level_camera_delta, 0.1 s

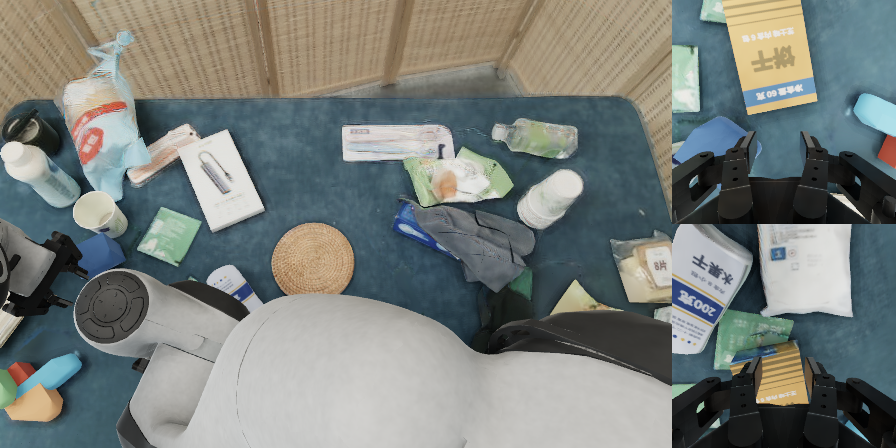R -244 764 96, -13 99 5, -38 0 -92, 40. L -422 763 168, 13 99 -5, -38 0 -92, 40. Camera 858, 2 94 35, 100 -2 0

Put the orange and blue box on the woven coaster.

R507502507500493500500 L502504497499492500501
